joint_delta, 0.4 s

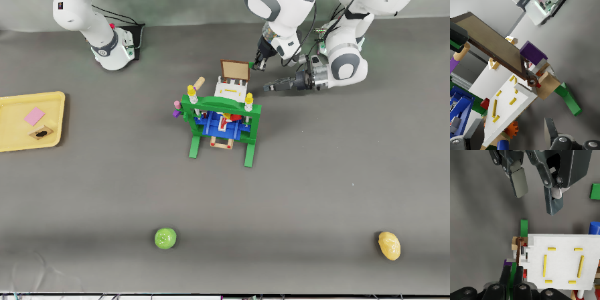R joints 89 51 -35 -55 22 83 -17, 223 116 223, -6 -29 -95, 98 -18 -1, 4. L joints 10 10 -34 -163 -112 114 -136, 254 166 128, 1 -97 -26, -64 20 -74, 59. Camera 827 39 1061, -32 -4 -95, 0 100 -4

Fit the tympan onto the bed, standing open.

R485523502550500474503496 L500500500500500500500501
